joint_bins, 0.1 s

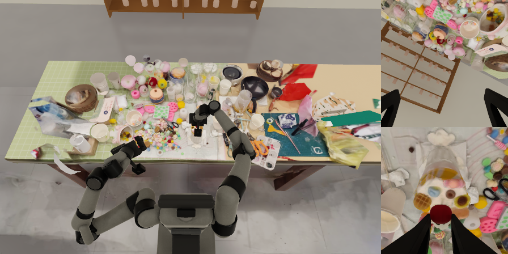R joints -60 21 -45 -69 -42 -57 -79, 534 -57 201, 13 0 -99, 2 100 0, 23. L joints 42 74 127 -140 32 -36 -91, 273 241 473, 78 -1 -63, -30 87 -39, 89. Camera -143 -7 1348, 50 -1 -87, 1 -100 1

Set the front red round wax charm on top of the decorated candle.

130 126 129 131 122 126 132 47 128 128 128 128 128 128 128 253
